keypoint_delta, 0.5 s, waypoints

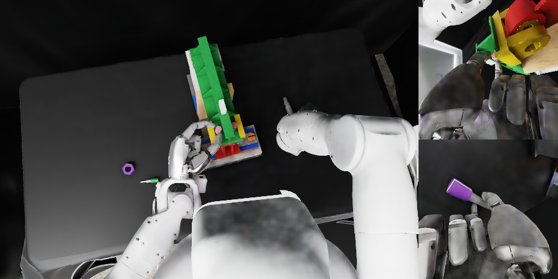R 277 1088 325, -16 98 7, -90 -12 -41, 27, tips -44 -78 196, -40 -113 195, -23 -78 94, -2 -80 88, 17 -86 79. L 18 869 231, 83 1 56, -56 5 83, 19, tips -50 82 189, -49 110 189, -27 82 91, -7 83 86, 12 89 76. Camera 1101, 0 97 23, 100 0 0

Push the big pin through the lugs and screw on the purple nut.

R500500500504501502496500498t500500500i500501500m500500500r500500500 L479470487496501503501500496
